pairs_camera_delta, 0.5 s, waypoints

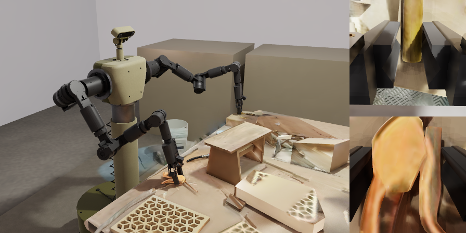R 20 311 1645, 26 94 23, -36 32 -88, 50. L 474 -34 2408, 13 95 29, -39 32 -86, 16. Base. Camera 876, 0 -94 -34

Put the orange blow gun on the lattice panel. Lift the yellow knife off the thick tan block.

R: position x=-3 y=-31 z=-25 rotation rx=+0.3 ry=-0.5 rz=+0.1 grip=-43 | L: position x=-5 y=-21 z=-14 rotation rx=+0.1 ry=+0.7 rz=+0.6 grip=-16 | base forward=+0 left=+0 turn_left=+0.1
